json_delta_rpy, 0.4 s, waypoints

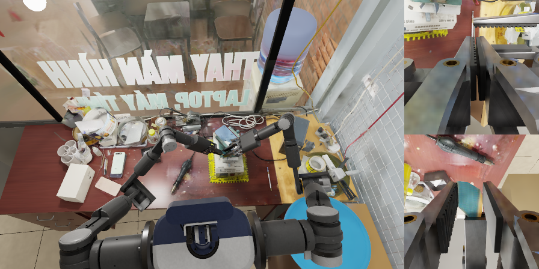R 452 -154 306, 0 71 -70, -100 0 -1, 23. L 448 -117 325, -1 -70 -71, 0 -71 70, 1. Camera -91 -10 1426, 51 -2 -86, -9 -100 -3

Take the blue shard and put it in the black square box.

{"right": {"position": {"x": 0.1, "y": 0.0, "z": 0.1}, "grip": 0.48}, "left": {"position": {"x": -2.1, "y": -1.7, "z": 2.0}, "rotation": {"roll": -0.3, "pitch": 0.0, "yaw": -0.3}, "grip": 0.00}}
